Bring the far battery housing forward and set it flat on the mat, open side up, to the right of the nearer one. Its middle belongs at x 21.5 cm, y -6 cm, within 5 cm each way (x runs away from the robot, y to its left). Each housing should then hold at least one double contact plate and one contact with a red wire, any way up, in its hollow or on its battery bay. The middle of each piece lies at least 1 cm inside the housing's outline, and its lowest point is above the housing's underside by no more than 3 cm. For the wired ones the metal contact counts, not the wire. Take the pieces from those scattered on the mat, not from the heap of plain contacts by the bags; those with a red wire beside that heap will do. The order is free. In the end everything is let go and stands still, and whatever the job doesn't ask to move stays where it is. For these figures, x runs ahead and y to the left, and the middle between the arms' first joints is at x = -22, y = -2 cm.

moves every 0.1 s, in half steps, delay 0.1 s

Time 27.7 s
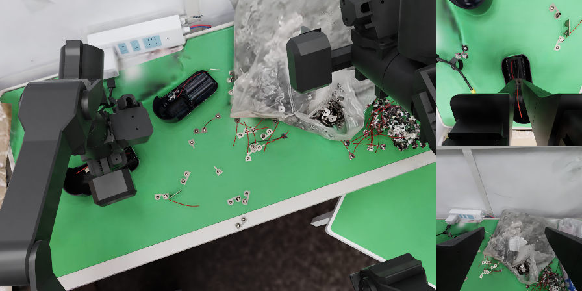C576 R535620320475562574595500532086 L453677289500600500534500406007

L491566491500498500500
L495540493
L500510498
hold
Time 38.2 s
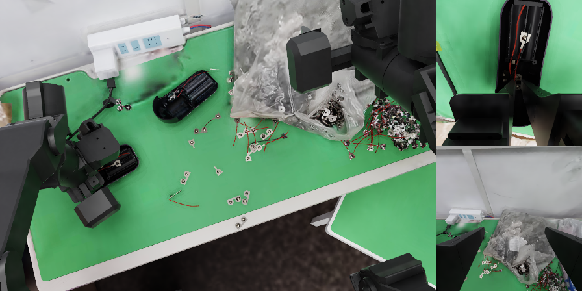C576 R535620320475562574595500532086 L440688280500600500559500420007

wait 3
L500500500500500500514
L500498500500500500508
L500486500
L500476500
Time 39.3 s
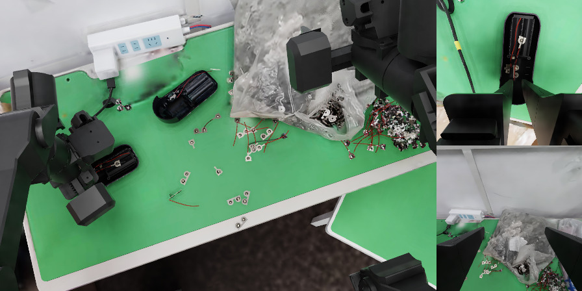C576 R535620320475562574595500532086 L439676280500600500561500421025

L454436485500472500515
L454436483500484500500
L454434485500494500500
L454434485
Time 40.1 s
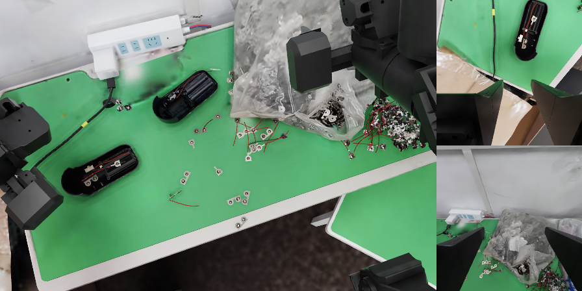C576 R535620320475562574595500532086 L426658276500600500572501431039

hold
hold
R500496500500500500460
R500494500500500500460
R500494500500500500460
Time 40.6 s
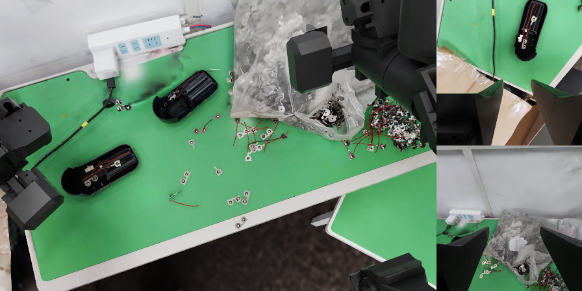C576 R535619320475562574595500532051 L426658276500600500572501431039

R500498500500500500472
R500502500500500500493
hold
hold
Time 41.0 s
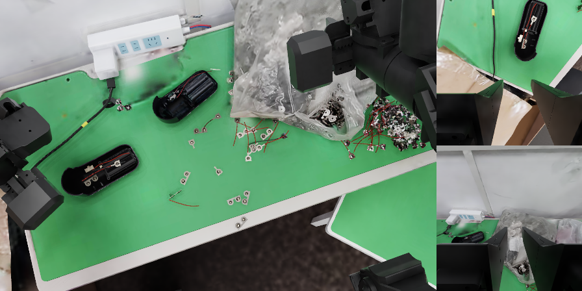C576 R535619320475562574595500532021 L426658276500600500572501431039

hold
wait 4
R492518501492500501500
R466564500474500505500
R435622492452502506500
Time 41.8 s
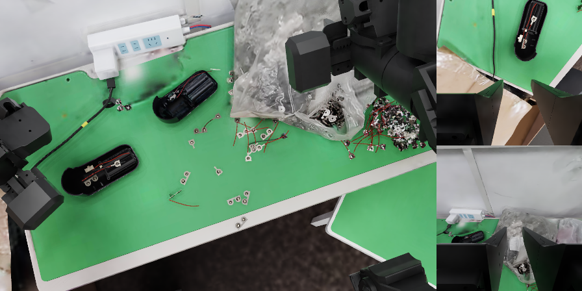C576 R533623320474566570595503532022 L426658276500600500572501431039

R416676470434506504500
R412702440423512495500
R423708411420516485500
R443692392427518477500
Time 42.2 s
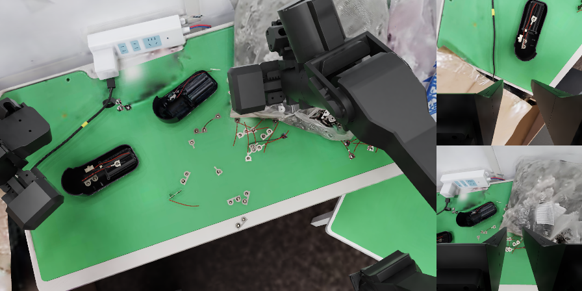C576 R516661309480593531597514520022 L426658276500600500572500431039

R467662389438518471500
R485618405456514473500
R497570438474510481500
R501528474489504491500
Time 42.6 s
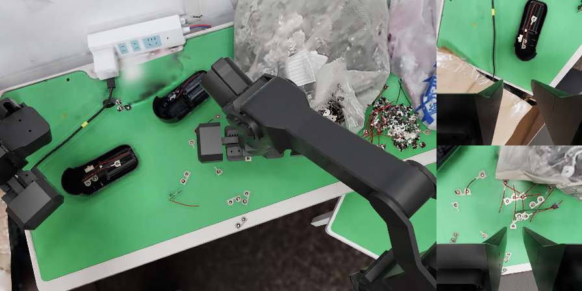C576 R512686291499600501600501507022 L426658276500600500572500431039

R501506494
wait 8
R500504502
R500508504
R498508504
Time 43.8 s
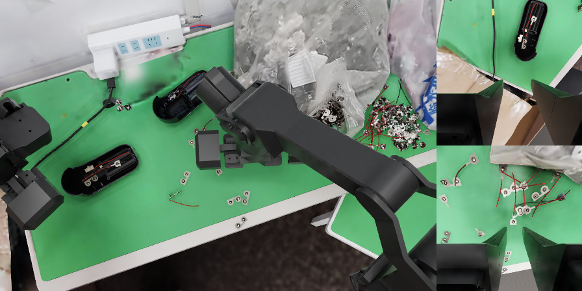C576 R512687290500600500600500507022 L426658276500600500572500431039

R500508502
R500510500
R500508500
R500508500
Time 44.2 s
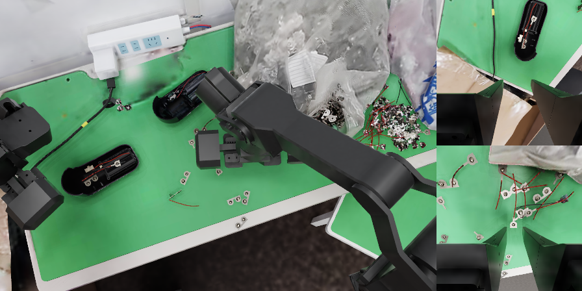C576 R512689291500600500600500507022 L426658276500600500572500431039

R498510500
R500510502
R500508500
R500510500
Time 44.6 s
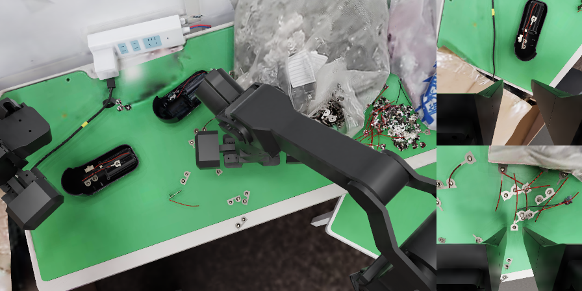C576 R512690291500600500600500507022 L426658276500600500572500431039

R500508500
R500508498
R500508498
R500510500
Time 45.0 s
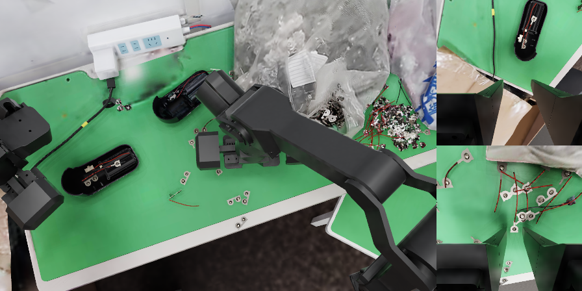C576 R512692291500600500600500507022 L426658276500600500572500431039

R500500500
R500500500
R500500500
hold
R500502500500500500485
R500502500500500500485
R502500498
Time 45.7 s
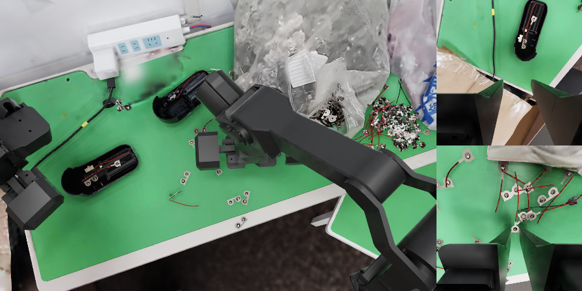C576 R512692291500600499600500507007 L426658276500600500572500431039

R500494500
R502496498
hold
R500490500
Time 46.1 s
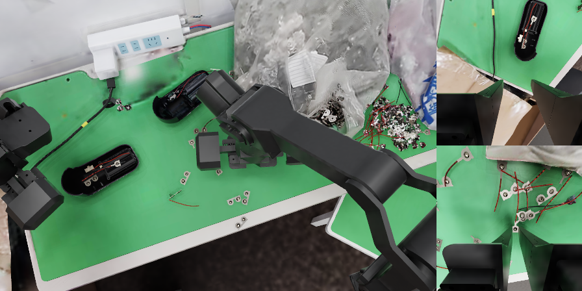C576 R512691291500600499600500507007 L426658276500600500572500431039

R500482502
R491470511500516500500
R481462522500532502500
R470458534500540502500
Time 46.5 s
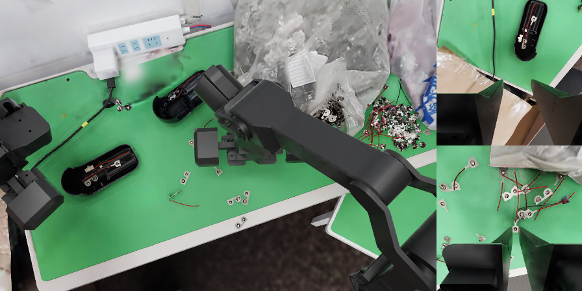C576 R510686293500600500600500497007 L426658276500600500572500431039

R468460536500540500500
R479474525500524500500
R493492507500510500500
hold
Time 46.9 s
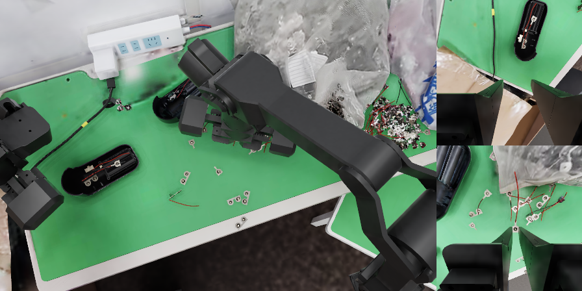C576 R506681298500600500598500479007 L426658276500600500572500431039

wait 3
R498498502
R489494511500504500500
R479490525500510500500
R470486534500514500500
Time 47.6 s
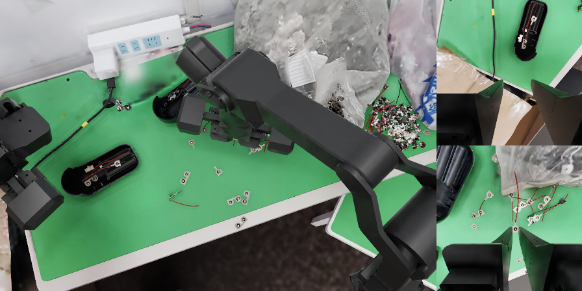C576 R504680300500600500597500476007 L426658276500600500572500431039

R463482543500518500500
R459480547500520500500
R458482549500522500500
R456484550500524502500
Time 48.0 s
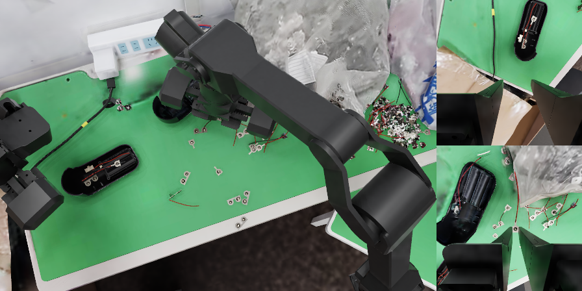C576 R496677309500600500593500464007 L426658276500600500572500431039

R459486547500524500500
R465490542500524500500
R468494536500522500500
R473496529500520500500
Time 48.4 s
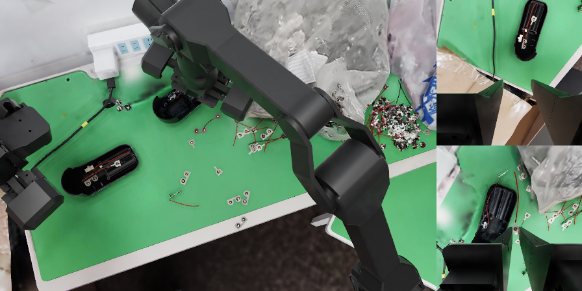C576 R489675318500600500586500449007 L426658276500600500572500431039

R479498525500516500500
R486500518500512500500
R491500509500508500500
R497500504
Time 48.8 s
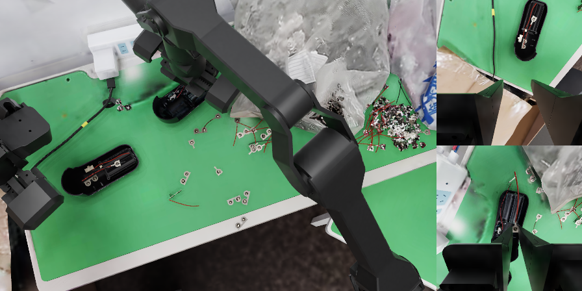C576 R486675321500600500581500441007 L426658276500600500572500431039

hold
hold
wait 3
R500518504
R501556508503498496500
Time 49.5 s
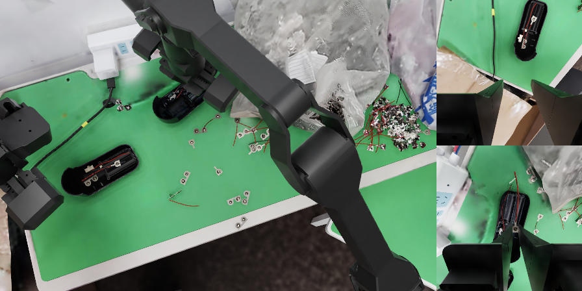C576 R486676322500600500581500441007 L426658276500600500572500431039

R503566508505498495500
R502538504
R500508502
hold
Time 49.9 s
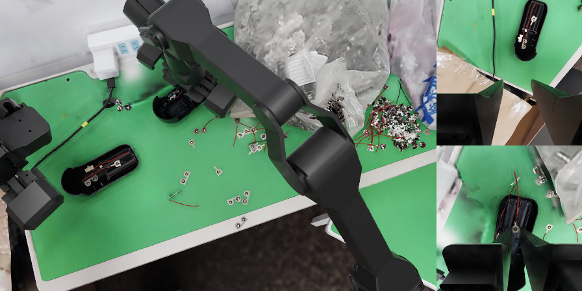C576 R486685323502600503581500441007 L426658276500600500572500431039

hold
hold
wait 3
R498500500500500500508
R500500500500500500508
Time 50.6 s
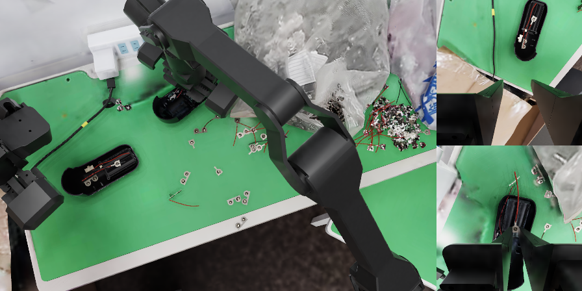C576 R486684323502600503581500441009 L426658276500600500572500431039

R500490500500500500505
R502482498
R502462500
R502448500
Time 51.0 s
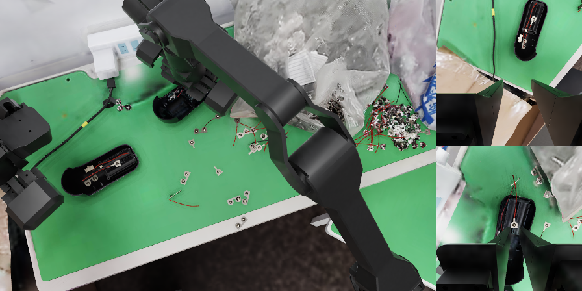C576 R486681323502600503581500441013 L426658276500600500572500431039

R497440478498484502510
R495442456496468502510
R492444434496468502500
R493440422496476500500
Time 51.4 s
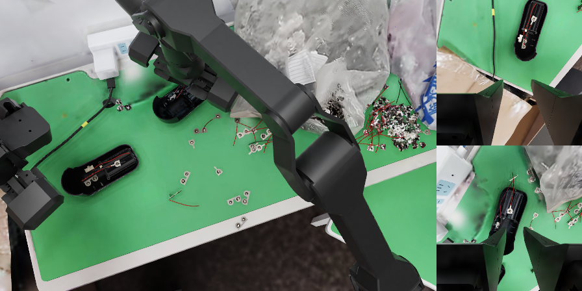C576 R485669316500600501589500455022 L426658276500600500572500431039

R496466450498488500500
R498488482
R502502502
hold
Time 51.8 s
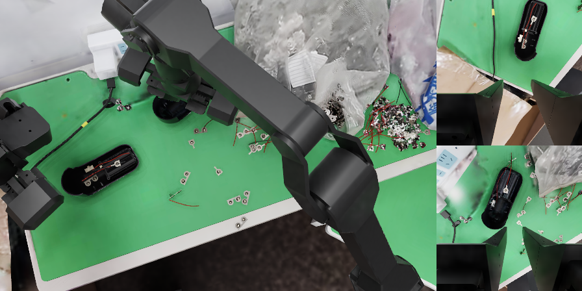C576 R485664310499600500591501459022 L426658276500600500572500431039

hold
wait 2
R498506496
R492514487
R485528472
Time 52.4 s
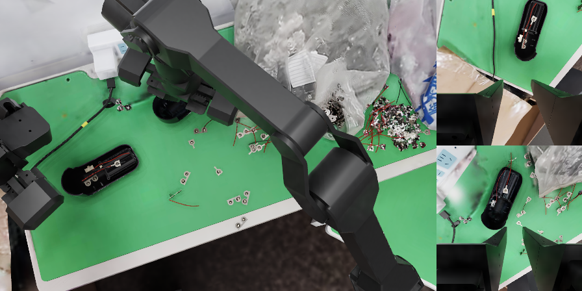C576 R484665309500600500592500460022 L426658276500600500572500431039

R479538456
R479548444
R484556433
R489560429
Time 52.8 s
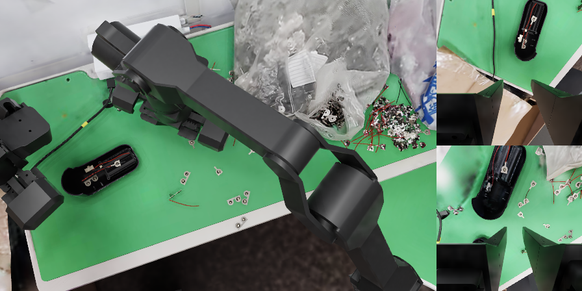C576 R480674298500600500592500460022 L426658276500600500572500431039

R495558428
R502554433
R507546441
R508536453
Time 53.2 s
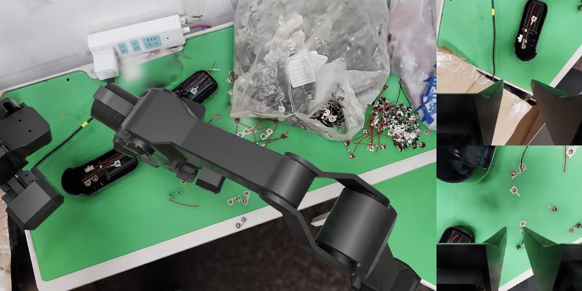C576 R480685284500600500592500460022 L426658276500600500572500431039

R507522471
R505508487
hold
hold
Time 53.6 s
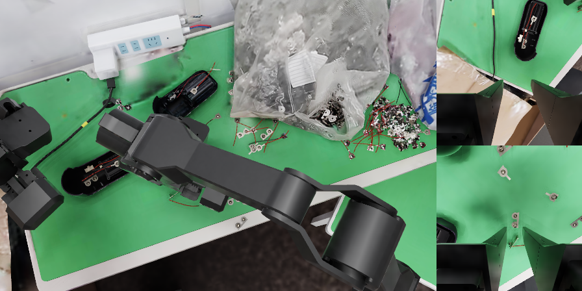C576 R481688280500600501592500460022 L426658276500600500572500431039

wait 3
R502502504
R503504508
R505504507
R502504504
R502504504
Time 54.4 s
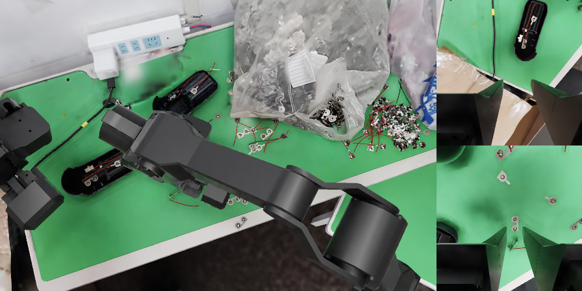C576 R482688282500600501591501459022 L426658276500600500572500431039

R500506504
R500504504
R502506502
R502508502
